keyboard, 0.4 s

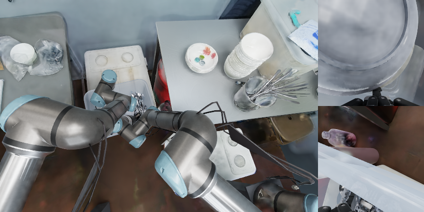R -26 1061 285, 32 89 33, -73 45 -51, 75. L -240 1064 404, -24 97 -9, -81 -25 -53, 0. Camera 701, 11 93 34, 99 -11 0

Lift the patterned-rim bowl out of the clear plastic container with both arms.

R> d1 x1 L> a1 s3 k1 l1 x1
